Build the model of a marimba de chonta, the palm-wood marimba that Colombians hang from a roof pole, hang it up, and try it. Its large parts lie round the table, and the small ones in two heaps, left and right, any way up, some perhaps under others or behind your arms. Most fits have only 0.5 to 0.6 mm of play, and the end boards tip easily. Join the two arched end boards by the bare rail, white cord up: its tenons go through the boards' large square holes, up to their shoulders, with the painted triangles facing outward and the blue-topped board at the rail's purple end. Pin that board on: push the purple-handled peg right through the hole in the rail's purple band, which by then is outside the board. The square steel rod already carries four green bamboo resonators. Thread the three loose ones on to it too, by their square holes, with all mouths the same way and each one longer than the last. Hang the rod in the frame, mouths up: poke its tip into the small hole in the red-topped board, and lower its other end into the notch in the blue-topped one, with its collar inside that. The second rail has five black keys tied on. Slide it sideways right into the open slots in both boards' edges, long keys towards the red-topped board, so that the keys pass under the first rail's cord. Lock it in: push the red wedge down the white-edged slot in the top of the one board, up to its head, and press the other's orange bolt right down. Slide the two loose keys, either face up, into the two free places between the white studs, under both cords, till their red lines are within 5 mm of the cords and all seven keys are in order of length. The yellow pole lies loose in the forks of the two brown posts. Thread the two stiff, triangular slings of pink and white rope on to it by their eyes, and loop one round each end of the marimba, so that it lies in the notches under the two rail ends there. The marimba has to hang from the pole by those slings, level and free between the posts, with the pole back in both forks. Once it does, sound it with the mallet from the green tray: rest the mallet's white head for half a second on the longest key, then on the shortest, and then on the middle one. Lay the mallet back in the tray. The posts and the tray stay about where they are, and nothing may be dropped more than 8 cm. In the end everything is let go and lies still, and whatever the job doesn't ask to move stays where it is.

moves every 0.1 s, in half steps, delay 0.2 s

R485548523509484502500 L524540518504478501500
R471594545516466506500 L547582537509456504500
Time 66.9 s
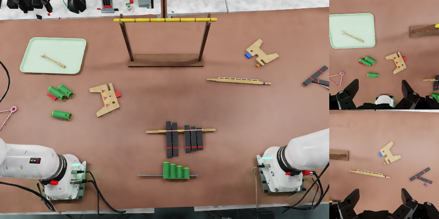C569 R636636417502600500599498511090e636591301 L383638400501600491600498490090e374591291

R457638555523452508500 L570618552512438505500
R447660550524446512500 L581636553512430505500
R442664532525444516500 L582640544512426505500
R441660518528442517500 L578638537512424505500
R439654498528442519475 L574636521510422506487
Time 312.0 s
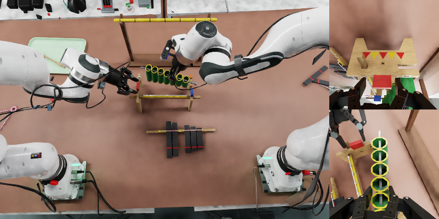C569 R504712376467594509534503594039e629608331 L463724367569572499502500600064e382592295

L509504504499500496460
L505502503499500498460
L502500501500500500460
L498500501500500500460
L498500499500500500460
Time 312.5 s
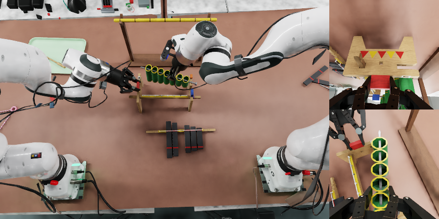C569 R504712376467594509534503594039e629608331 L465725368571571499501500600041e382593297

L498500499500500500460
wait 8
R502518499
R502536499
R503554497
R501568496498502501490
R494572493
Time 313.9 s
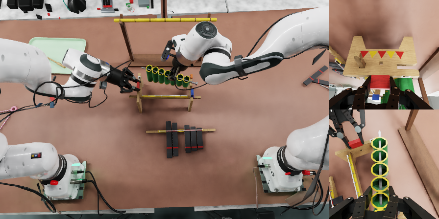C569 R505714376469594510533501594039e629608332 L465725368571571499501500600041e382593297

R492570492
R489560491496502499490
R489552491497500497490
R488544493499498496490
R484540496499498496490
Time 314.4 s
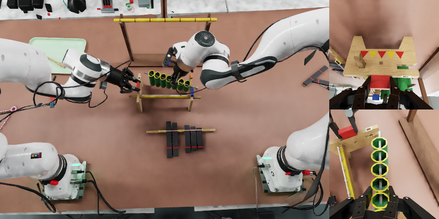C569 R507726375470595508533502594039e626612335 L465725368571571499501500600041e382593297

R485530492499492496490
R484522488499486498490
R488514485499480498490
R491512482499474498490
R492510479498474499490
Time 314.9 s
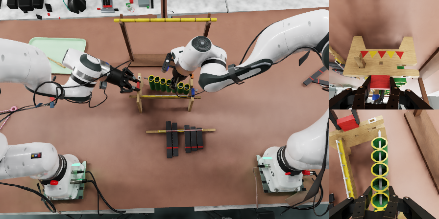C569 R506730373471596507528502596039e625614336 L465725368571571499501500600041e382593297

R494508479498474499490
R497506480496476499490
R499506480496476499490
R499508480495476497490
R498508478495476497490
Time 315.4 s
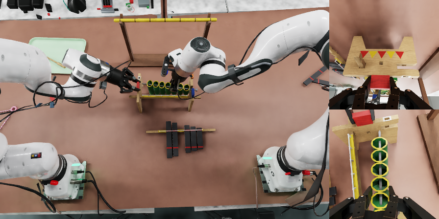C569 R505730369471596503514501599039e626615338 L465725368571570499501500600041e382593297

R497508482496484499490
R497506488496490499490
R498506492496494499490
R498506494496494499490
R498506494496494499490
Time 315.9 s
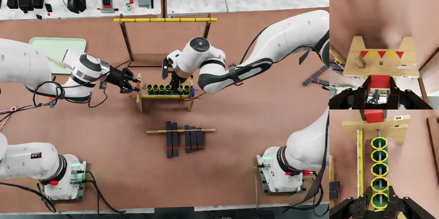C569 R505731367472596501507501600039e627616339 L465725368571570499501500600041e382593297

R498506494496494499490
R497504497
R495502497
R496500499
hold
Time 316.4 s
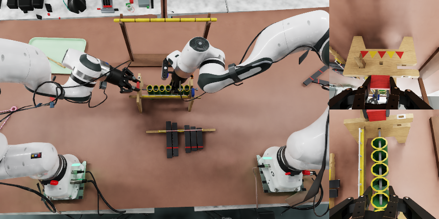C569 R505732367472596499504502600039e627617340 L465725368571570499501500600041e382593297

hold
hold
hold
hold
hold
hold
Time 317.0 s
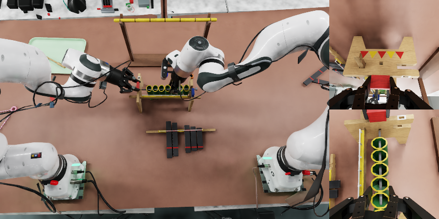C569 R505732367472596498504503600039e627618341 L465725368571570499501500600041e382593297

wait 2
R501500502
R499502504
R497502505499498498490
R496502507
R491502506
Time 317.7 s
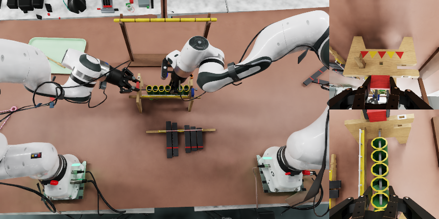C569 R505732367472596498504504600039e627618341 L465725368571571499501500600041e382593297

R485502504
R482504501
R481506499
R482508501
R482508501
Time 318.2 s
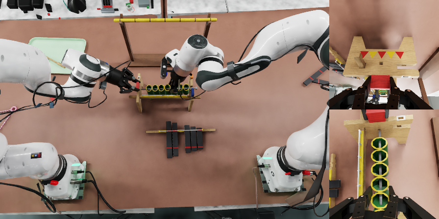C569 R504731367473596498503503600039e626618340 L465725368571571499501500600041e382593297

R484510502
R486510502
R486510502
R486510502
R486510502
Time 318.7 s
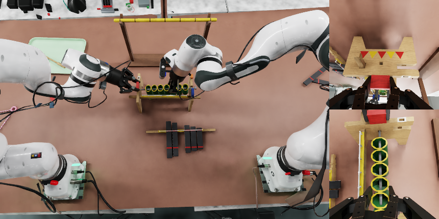C569 R504731367474596498503503600039e625619341 L465725368571571499501500600041e382593297

R486508502
R490506501
R496502501
hold
R503498503
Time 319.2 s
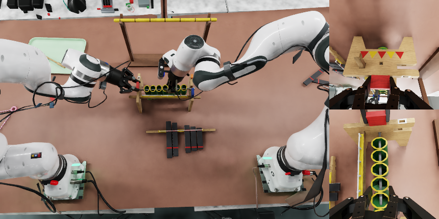C569 R501732367473596497503504600039e624620341 L465725368571571499501500600041e382593297

R505498503
R505498503
R505498503
R505498503
R505498503
R505498503
R505498503
R506502498503502503490
R507504496503502505490
R507508496504502507490
R507512496505502509490
R508508498504502507490
R508504498505502505490
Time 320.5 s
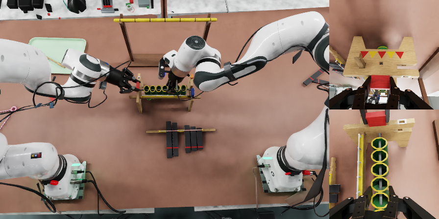C569 R501733367470595496503505600039e625620342 L465725367571571499501500600041e382593297

R508502498
R506500500
R504500499
R500500500
R498500501
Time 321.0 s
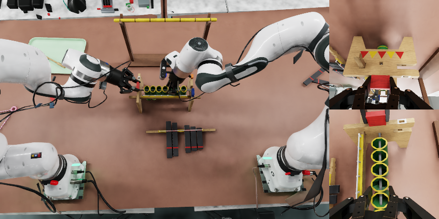C569 R501734367468595497503504600039e625621342 L465725367571571499501500600041e382593297

R496500499
R494500500
R492500500
R488500501
R485500500
R484500500
R482500501
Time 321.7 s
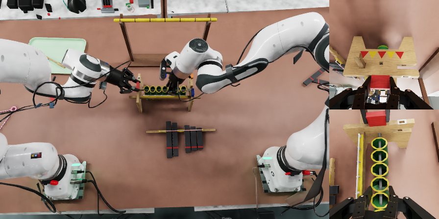C569 R501734367468595498504504600039e625621342 L465725367571571499501500600041e382593297

R482500501
R482500503
R486502502
R490502503
R492504502502500501490
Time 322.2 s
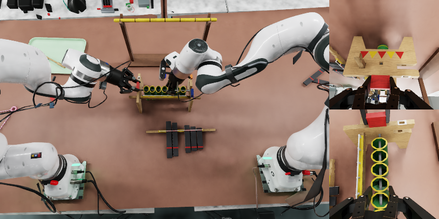C569 R501734366468595498504504600039e625621342 L465725367571571499501500600041e382593297

R494508502
R494506502
R496506501
R496506501501500502514
R496504501500500500506
R496504501500500500506
R496506501
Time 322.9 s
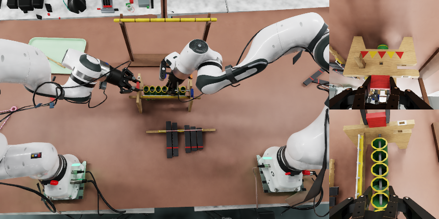C569 R500734366467594498504503600041e625621342 L465725367571571499501500600041e382593297

R498506501
R498506501
R498506499
R498504499
R495504497
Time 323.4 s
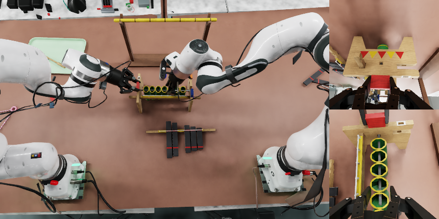C569 R500734367467594498504503600045e625621342 L465725367571571499501500600041e382593297

R495504497
R496502499
hold
hold
hold
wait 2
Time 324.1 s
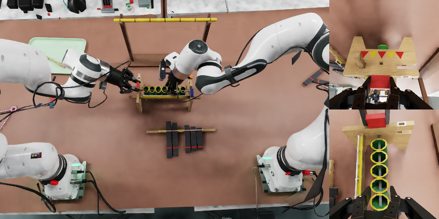C569 R500734367467594499504503600045e624621342 L465725367571571499501500600041e382593297

hold
hold
hold
hold
hold
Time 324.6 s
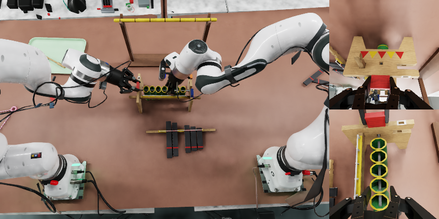C569 R500735367467594498504503600045e625621342 L465725367571571499501500600041e382593297

hold
R500472500
R502444499
R502418499
R509406502
R517404495492518492500
R524406489485534483500
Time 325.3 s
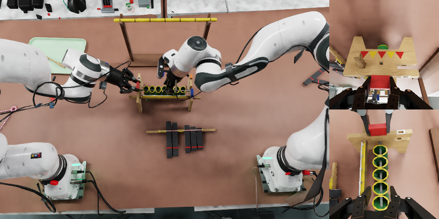C569 R498726367466594499504503600045e626619341 L465725367571571499501500600041e382593297

R526420483478552473500
R525430477475564468500
R522446473475574469500
R517456471477578475500
R517468471482582480491
